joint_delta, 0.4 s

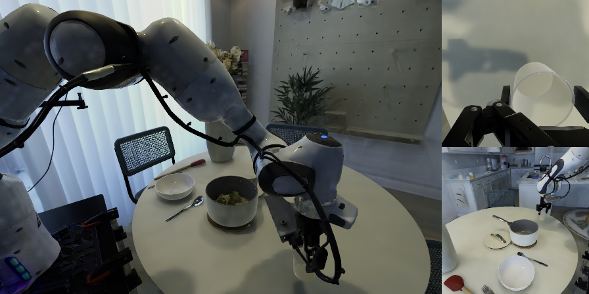R joints -27 52 -5 -88 7 141 -5, 599 -369 84, 2 0 -100, 53 85 1, 68. Camera 188 -584 584, 52 76 -39, 82 -57 -2

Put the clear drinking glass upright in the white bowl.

R505476493486498477501499
